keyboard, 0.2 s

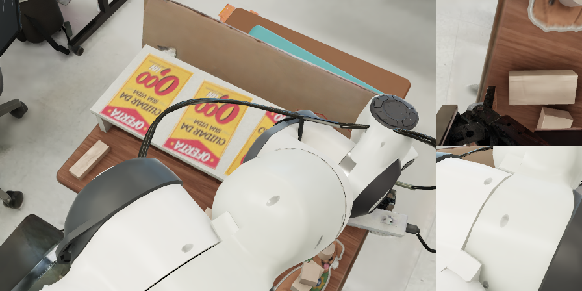R 245 950 415, 0 100 0, -97 0 26, 85. Camera 962, 0 86 51, 100 0 0

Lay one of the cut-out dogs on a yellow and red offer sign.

> a1 r13
